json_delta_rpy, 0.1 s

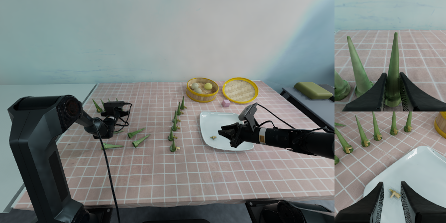R 281 -205 101, 59 54 -60, 67 -74 -1, 23. L 508 321 42, 97 3 -25, 3 -100 -3, 17. Camera 10 49 515, 69 -3 -72, -4 -100 0

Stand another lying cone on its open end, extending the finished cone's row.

{"right": {"grip": 0.24}, "left": {"rotation": {"roll": -0.1, "pitch": 0.0, "yaw": 0.1}, "grip": 0.00}}
